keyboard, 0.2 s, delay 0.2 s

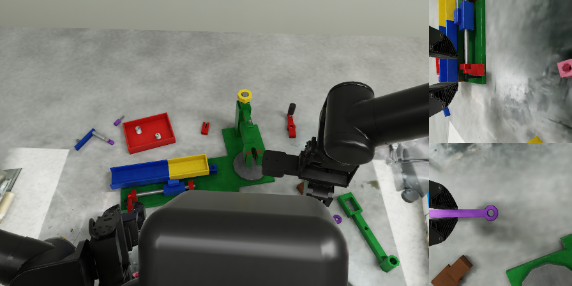R 223 775 354, 1 100 -1, 22 0 97, 11. L -204 736 340, -13 72 68, -98 0 -18, 34. Camera 833, 0 81 59, 100 0 0

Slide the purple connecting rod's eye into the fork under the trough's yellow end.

R> a28 r2 w22 q6 l1 x11
